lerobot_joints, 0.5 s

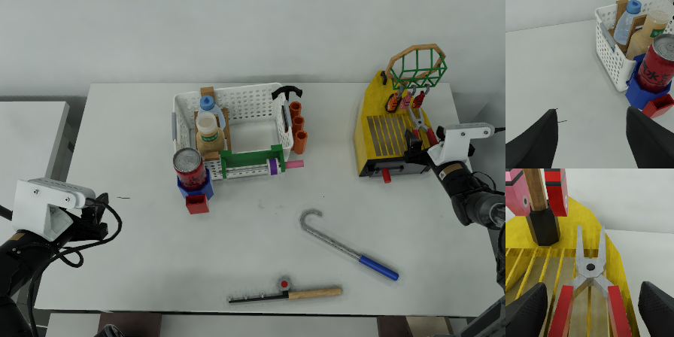R joints -16 110 -44 -33 -43 17, 464 -347 98, 92 10 -37, 11 -99 -1, 66. L joints 42 47 -43 -51 65 66, 237 308 267, 80 -18 -58, -22 -98 0, 49. Camera 3 14 854, 44 3 -90, 2 -100 -3
{"right_j1.pos": -16.4, "right_j2.pos": 110.3, "right_j3.pos": -44.0, "right_j4.pos": -32.6, "right_j5.pos": -43.2, "right_j6.pos": 16.6, "right_grip.pos": 74, "left_j1.pos": 42.3, "left_j2.pos": 46.6, "left_j3.pos": -42.6, "left_j4.pos": -50.7, "left_j5.pos": 64.6, "left_j6.pos": 65.7, "left_grip.pos": 55}

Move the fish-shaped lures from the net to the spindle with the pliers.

{"right_j1.pos": -15.7, "right_j2.pos": 110.7, "right_j3.pos": -44.1, "right_j4.pos": -30.9, "right_j5.pos": -44.0, "right_j6.pos": 15.4, "right_grip.pos": 76, "left_j1.pos": 42.3, "left_j2.pos": 46.6, "left_j3.pos": -42.6, "left_j4.pos": -50.7, "left_j5.pos": 64.6, "left_j6.pos": 65.7, "left_grip.pos": 55}
